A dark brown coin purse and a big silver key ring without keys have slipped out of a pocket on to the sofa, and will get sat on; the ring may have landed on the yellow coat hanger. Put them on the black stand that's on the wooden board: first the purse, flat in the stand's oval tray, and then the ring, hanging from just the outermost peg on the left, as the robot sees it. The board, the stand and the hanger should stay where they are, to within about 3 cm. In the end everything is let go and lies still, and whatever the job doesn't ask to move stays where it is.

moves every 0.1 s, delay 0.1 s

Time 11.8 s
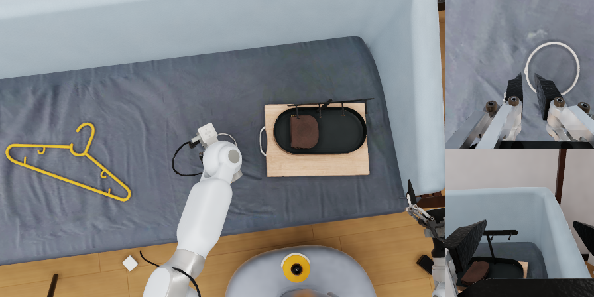C581 R626776277484503599599505516098e648750117 L491857305488597523588500547015e474758204

L499505500e496493507
L495498501
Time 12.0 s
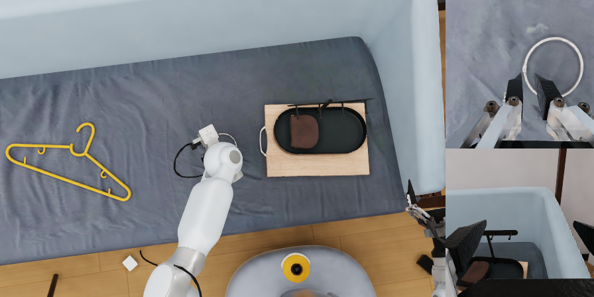C581 R626776277484503599599505516098e648750117 L492858305488597523588500547015e474757205

L496499500
L497500500
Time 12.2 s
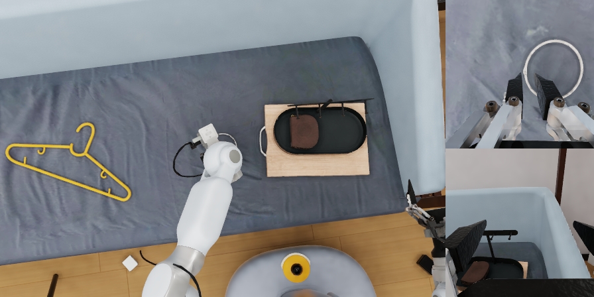C581 R626776277484503599599505516098e648750117 L491858305488597523588500547015e474757205

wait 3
L499503500
L499506500
